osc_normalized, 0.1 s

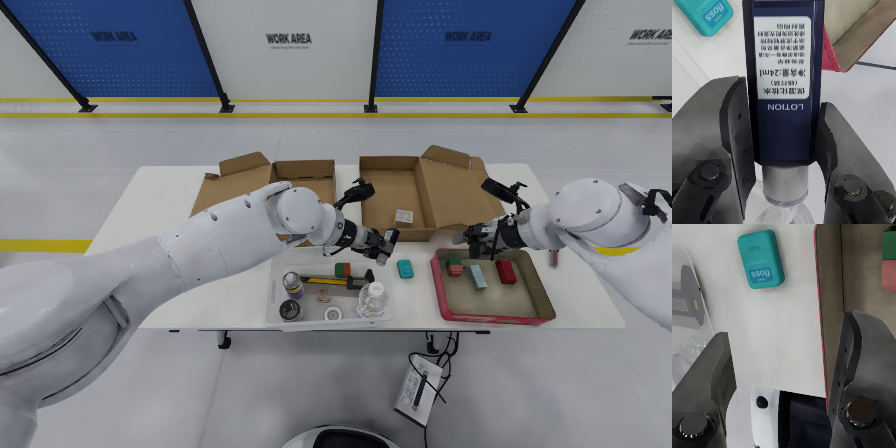R 525 -263 162, 33 38 -86, -13 -89 -44, 44. L 509 -78 170, 9 -77 -63, -41 -60 69, 28. Camera 214 24 682, 58 2 -82, 1 -100 -1

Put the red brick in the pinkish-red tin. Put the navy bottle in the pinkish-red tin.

[0.000, 0.074, 0.039, 0.048, 0.002, -0.019, 0.26, 0.000, 0.000, 0.000, 0.000, 0.000, 0.000, 0.64]
